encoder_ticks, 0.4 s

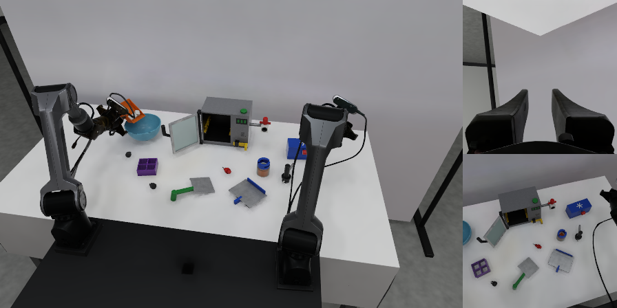R joints -12 118 -67 57 -27 -34, 518 -449 196, 75 -48 -45, 59 80 14, 24. L joints 18 128 -63 30 -41 27, 533 406 120, 92 -3 -39, 29 74 61, 10. Camera -498 -229 888, 75 13 -65, 18 -98 0
1909,3393,1288,2692,1740,1661,24,2251,3507,1331,2395,1582,2357,10

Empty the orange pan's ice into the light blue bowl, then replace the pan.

1909,3393,1288,2692,1740,1661,24,2199,3469,1337,2283,1673,2637,0
